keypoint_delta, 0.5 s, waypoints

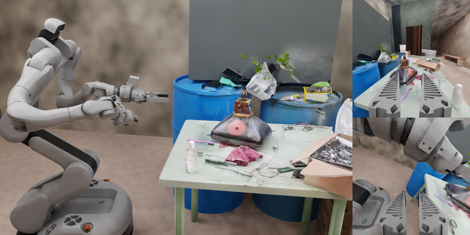R -228 658 1732, 21 52 83, 93 -37 -1, 45. L -53 549 1798, 99 13 5, 5 0 -100, 75. Base. Camera 827, 0 34 94, 100 0 0

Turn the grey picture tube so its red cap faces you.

R500500500496502500504499500 L500500500500500496500500505 B525497509
